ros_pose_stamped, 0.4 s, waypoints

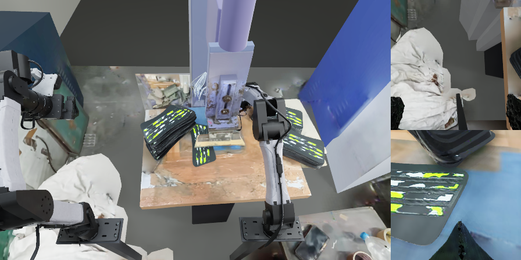R 457 -119 13, -13 83 -55, 99 17 1, 0. L 274 359 300, 46 0 -89, 3 -100 1, 94. Camera -176 -43 853, 57 -1 -82, -1 -100 0
right_pose: {position: {x: 0.4570, y: -0.1187, z: 0.0130}, orientation: {x: -0.565, y: -0.675, z: -0.311, w: 0.360}}
right_gripper: {position: 0.0000}
left_pose: {position: {x: 0.2743, y: 0.3587, z: 0.3003}, orientation: {x: 0.972, y: 0.014, z: 0.235, w: 0.002}}
left_gripper: {position: 0.0940}

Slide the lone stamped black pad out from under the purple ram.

right_pose: {position: {x: 0.4606, y: -0.1115, z: 0.0171}, orientation: {x: -0.556, y: -0.686, z: -0.322, w: 0.342}}
right_gripper: {position: 0.0160}
left_pose: {position: {x: 0.2742, y: 0.3586, z: 0.3004}, orientation: {x: 0.972, y: 0.014, z: 0.235, w: 0.002}}
